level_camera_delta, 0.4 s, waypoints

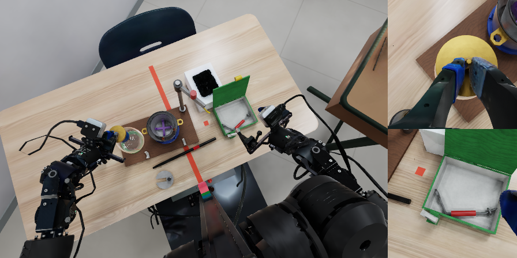R 173 580 145, -53 62 59, 74 0 67, 92. L -246 586 102, 26 73 63, 93 0 -38, 7. Camera 770, 0 98 20, 100 0 0

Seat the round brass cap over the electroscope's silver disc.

R500500500499500500501 L500500500500500500519
